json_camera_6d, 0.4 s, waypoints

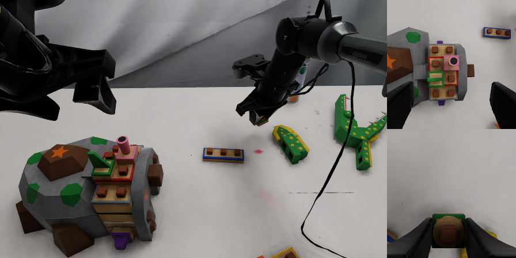R 160 -31 621, -6 57 82, 86 -39 34, 31. L -145 -30 322, 20 37 91, 98 -9 -18, 75. Camera 471, -5 -73 -68
{"right": {"position": [0.160, -0.031, 0.621], "rotation": [-0.515, -0.719, 0.466, 0.855, -0.391, 0.341], "gripper": 0.031}, "left": {"position": [-0.145, -0.030, 0.322], "rotation": [-0.012, -0.927, 0.376, 0.980, -0.085, -0.178], "gripper": 0.075}}

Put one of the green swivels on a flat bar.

{"right": {"position": [0.125, -0.001, 0.587], "rotation": [-0.844, -0.494, 0.208, 0.500, -0.588, 0.636], "gripper": 0.020}, "left": {"position": [-0.145, -0.030, 0.322], "rotation": [-0.013, -0.927, 0.376, 0.980, -0.085, -0.178], "gripper": 0.075}}
